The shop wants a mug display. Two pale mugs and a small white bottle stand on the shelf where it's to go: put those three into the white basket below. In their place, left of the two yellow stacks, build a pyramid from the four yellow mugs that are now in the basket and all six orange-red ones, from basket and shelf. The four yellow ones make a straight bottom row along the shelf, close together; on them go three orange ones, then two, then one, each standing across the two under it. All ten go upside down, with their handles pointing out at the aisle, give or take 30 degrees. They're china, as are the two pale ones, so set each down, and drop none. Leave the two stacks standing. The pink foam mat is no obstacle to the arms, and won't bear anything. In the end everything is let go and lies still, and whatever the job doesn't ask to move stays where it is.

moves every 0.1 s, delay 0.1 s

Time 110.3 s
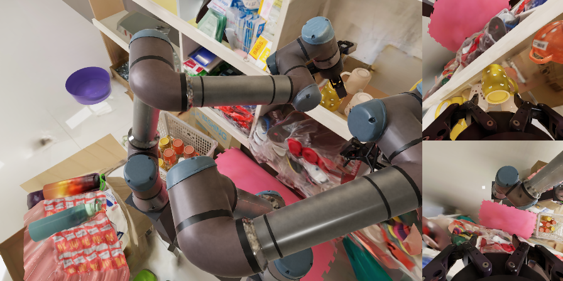C556 R606665335500600500412500547087 L616667422556581515486492599088

L500501498503530508500
L500502498502530507500
L499502498501530506500
L499503498500530506500
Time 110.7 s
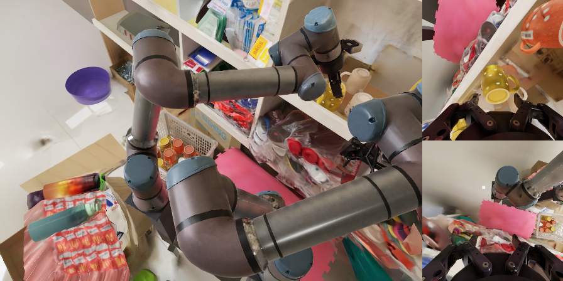C556 R606665335500600500412500547087 L616667421552585502514489598088

L499504498499530505500
L499504498498529505500
L499504498498523504500
L499504499497520503500
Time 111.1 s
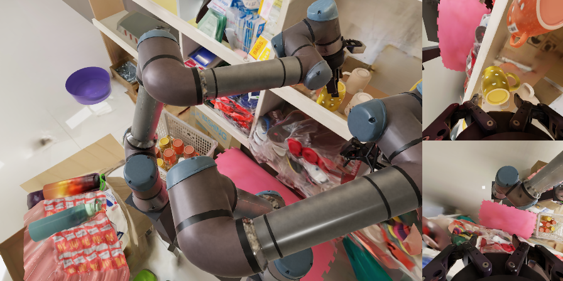C556 R606665335500600500412500547087 L615667421548587489539490592088

L499504499497518502500
L499505499496517502500
L499504499496515502500
L499505499496514502500
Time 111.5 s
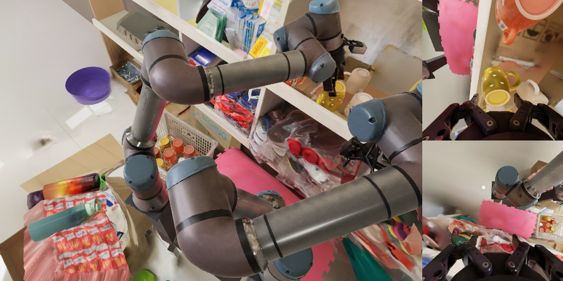C556 R606665335500600500412500547087 L615668421544588480553493585088

L499505500496513502500
L499505500495512501500
L500505500495512501500
L500505500495511501500
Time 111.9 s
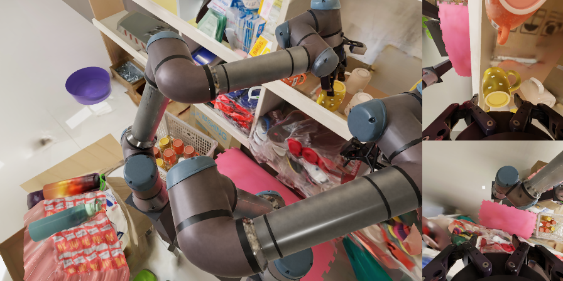C556 R606665335500600500412500547087 L615669421540588473561496579088

L500504500496509501500
L500503500497506501500
L500502500498503501500
hold
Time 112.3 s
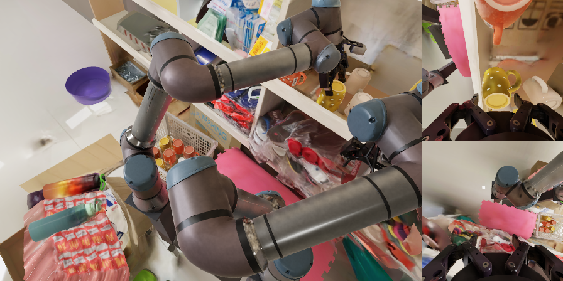C556 R606665335500600500412500547087 L615670421537587467568499574088

hold
hold
hold
hold
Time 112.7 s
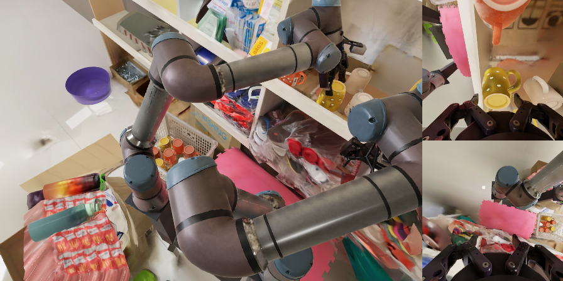C556 R606665335500600500412500547087 L615670421537586465569500573088

hold
hold
hold
L500500500501500500460
L500500500501500500460
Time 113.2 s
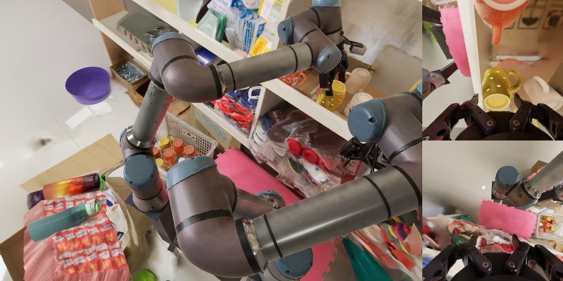C556 R606665335500600500412500547087 L615670421536586465569500573088

L500500500501500500460
hold
L500499499500500500460
L499498499500500500460
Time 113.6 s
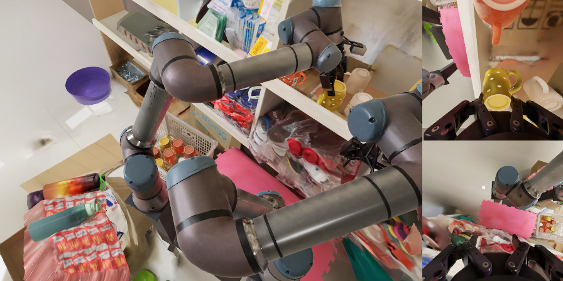C556 R606665335500600500412500547087 L615670421536587466568500573062

L499493503500495501460
L500487508501490502460
L501486514501484503490
L502485519502479503490
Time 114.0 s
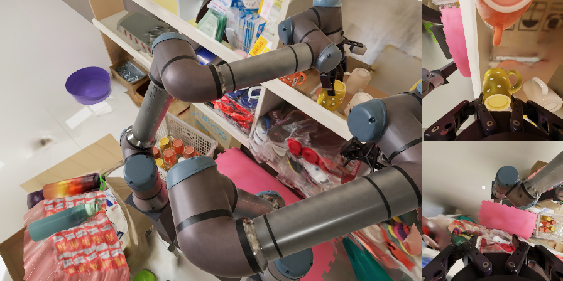C556 R606665335500600500412500547087 L615670421536587467566501575062

L502488517501480503490
L502491519501478503490
L502492521501476502490
L502494518501479502490
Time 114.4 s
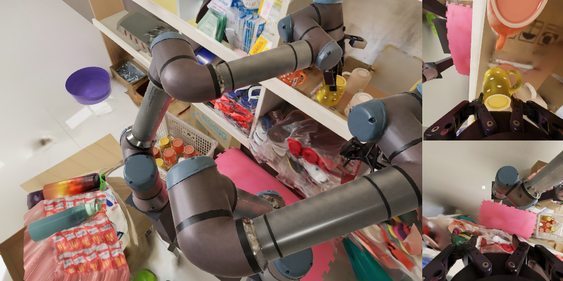C556 R606665335500600500412500547087 L615667426539589475552502585062

L501495520501478502490
L501496521501476502490
L501496518501479501490
L501496520501477501490
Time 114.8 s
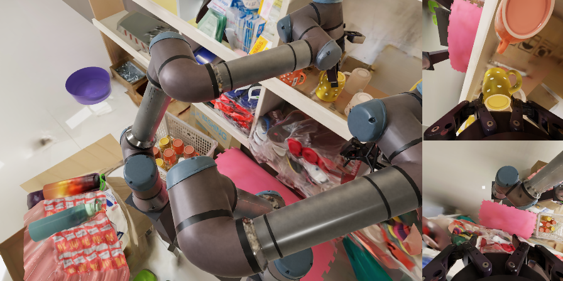C556 R606665335500600500412500547087 L616667431541590483535502594062

L501496521501476500490
L501497519501479500490
L501497520501478500490
L501497521501476500490
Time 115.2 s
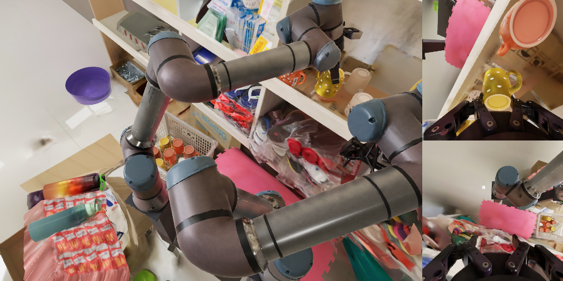C556 R606665335500600500412500547087 L616666435542590492516501599062

L500497519501479500490
L500496520501477499490
L500496521501477499490
L500496520500479499490
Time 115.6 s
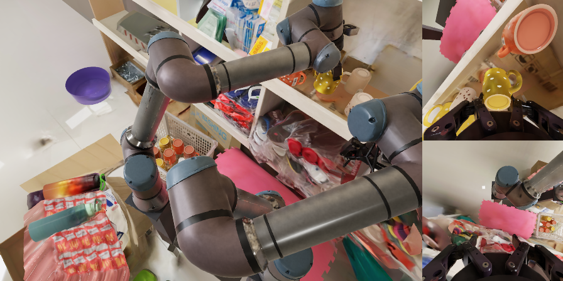C556 R606665335500600500412500547087 L616666440543590501498500600062

L499497519500479499490
L499497518500480499490
L499497517501481499490
L499498516501483499490
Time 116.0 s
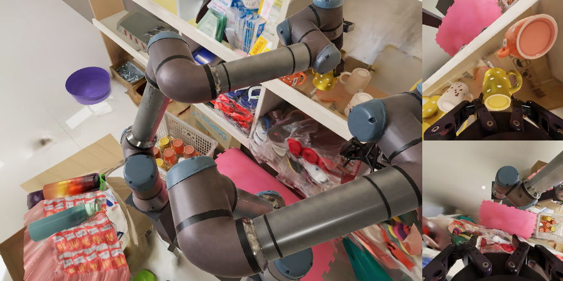C556 R606665335500600500412500547087 L616665445542590509480500598062

L499498515501485499490
L499498514500486499490
L500499513500487499490
L500499511500488499490
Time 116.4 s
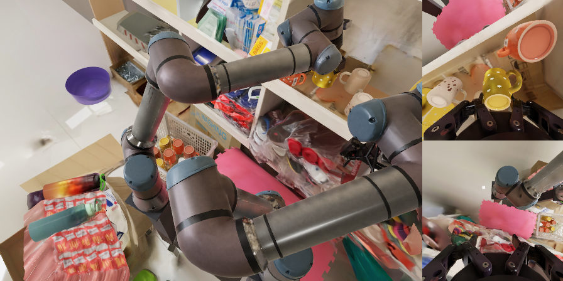C556 R606665335500600500412500547087 L615665448541590515467499594062

L501499510500489499490
L501499509500490499490
L500499508500492500490
L500499508500493500490
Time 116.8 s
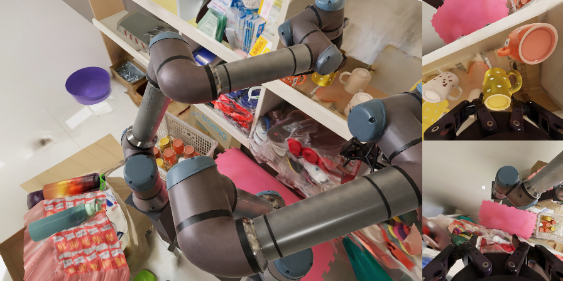C556 R606665335500600500412500547087 L615665451540590519458499591062

L500500507500493500490
L500500506500494500490
L500500506500494500490
L500500505500495500490
